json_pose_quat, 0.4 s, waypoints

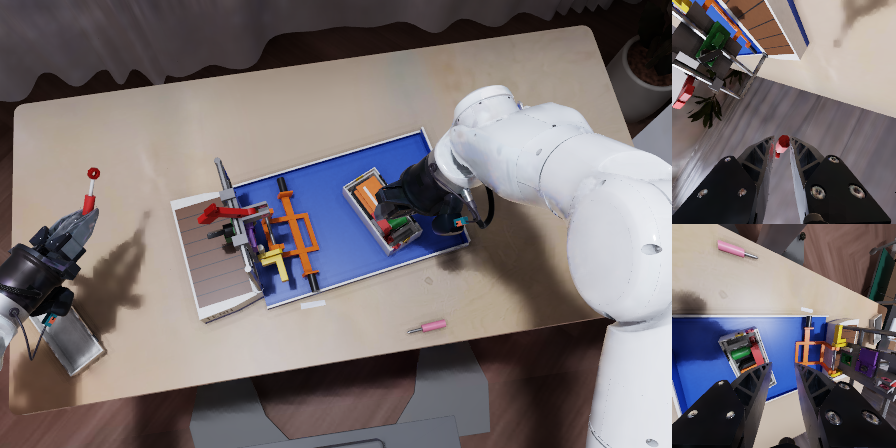R 458 -109 155, -5 43 -90, -16 89 43, 27. L 502 347 207, 78 -57 -24, 42 77 -48, 15. Camera 172 15 999, 31 -4 -95, -14 -99 0
{"right": {"position": [0.458, -0.109, 0.155], "rotation": [0.004, 0.084, -0.972, -0.220], "gripper": 0.027}, "left": {"position": [0.502, 0.347, 0.207], "rotation": [0.517, 0.047, 0.787, -0.334], "gripper": 0.015}}

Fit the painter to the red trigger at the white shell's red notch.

{"right": {"gripper": 0.026}, "left": {"position": [0.454, 0.208, 0.252], "rotation": [0.505, -0.010, 0.743, -0.440], "gripper": 0.000}}
